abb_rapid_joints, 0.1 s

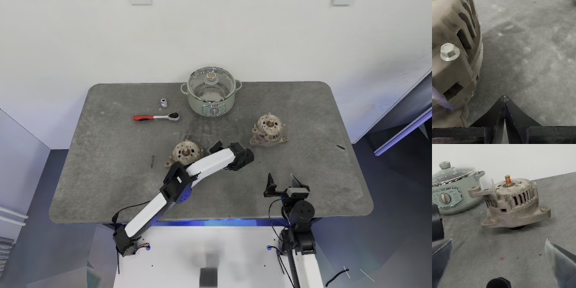R joints 5 0 6 -14 -3 14, 233 -275 155, 98 13 -17, 8 -97 -25, 88. L joints -55 150 134 -87 -52 -108, 378 1 54, 54 57 -62, 73 -69 1, 0. Camera -107 -16 979, 50 -1 -86, 0 -100 1
T_ROB_R: MoveAbsJ [5.0,0.4,6.1,-13.5,-2.8,13.6], vmax, fine, tool0;
T_ROB_R: g_MoveTo 87.8;
T_ROB_L: MoveAbsJ [-55.1,150.3,134.4,-87.3,-52.2,-108.5], vmax, fine, tool0;
T_ROB_L: g_MoveTo 0.0;

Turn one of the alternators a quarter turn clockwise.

T_ROB_L: MoveAbsJ [-54.8,151.5,134.2,-88.9,-54.0,-110.5], vmax, fine, tool0;
